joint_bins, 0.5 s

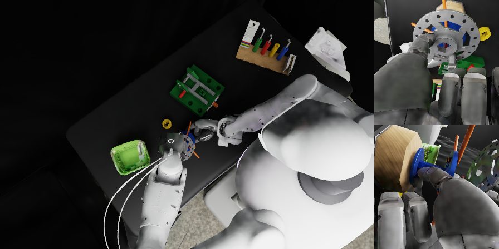R joints 58 -12 -19 73 -34 -37 6, 353 172 62, -8 94 -34, -88 10 47, 0, tips -36 -92 188, -35 -96 188, -22 -78 94, -2 -80 88, 17 -86 79. L joints 131 -75 -64 123 -105 5 -7, 334 223 183, -4 1 -100, 93 -36 -4, 39, tips -54 73 192, -54 125 193, -27 82 91, -7 83 86, 12 89 76. Camera 222 258 1208, 16 -11 -98, -59 -81 -1

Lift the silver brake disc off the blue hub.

128 128 128 128 128 128 128 0 128 128 128 128 128 128 128 128 128 128 128 128 128 128 128 149 81 118 133 96 150 155 0 128 128 128 128 128 128 128 128 128 128 128 128 128 128 128
